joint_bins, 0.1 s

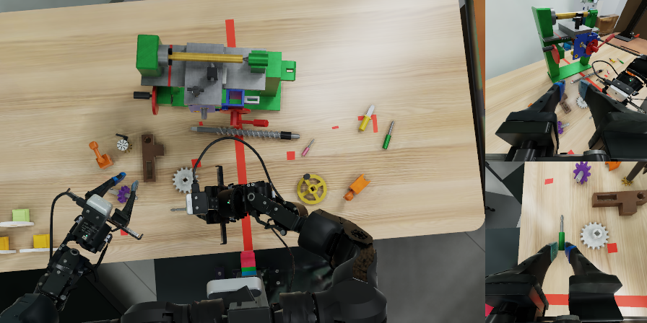R joints 25 10 -68 62 15 34 -20, 199 101 39, -4 68 -73, 100 -2 -7, 10. L joints 19 -86 37 99 -56 -10 -40, 262 216 223, 77 -58 -27, -60 -80 0, 24. Camera 175 0 1470, 8 -1 -100, -9 -100 0

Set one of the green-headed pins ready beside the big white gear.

129 127 127 124 126 127 133 0 128 128 128 128 128 128 128 64
